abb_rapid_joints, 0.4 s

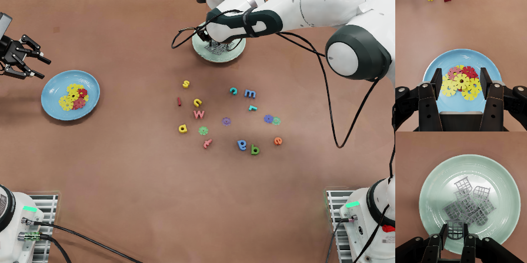R joints 31 47 7 -84 -11 137 36, 603 -84 68, 12 3 -99, 13 -99 -1, 30. L joints 66 20 -52 -135 -35 117 139, 429 456 163, -17 -77 -62, -98 22 0, 53. Camera -214 -5 1083, 42 -1 -91, -2 -100 0
T_ROB_R: MoveAbsJ [31.3,46.9,6.8,-84.2,-11.2,136.6,35.7], vmax, fine, tool0;
T_ROB_R: g_MoveTo 29.9;
T_ROB_L: MoveAbsJ [66.0,20.2,-51.9,-134.5,-34.8,116.6,138.8], vmax, fine, tool0;
T_ROB_L: g_MoveTo 52.7;

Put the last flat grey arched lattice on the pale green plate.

T_ROB_R: MoveAbsJ [29.3,55.7,8.6,-70.9,-9.4,131.5,30.8], vmax, fine, tool0;
T_ROB_R: g_MoveTo 0.3;
T_ROB_L: g_MoveTo 53.1;
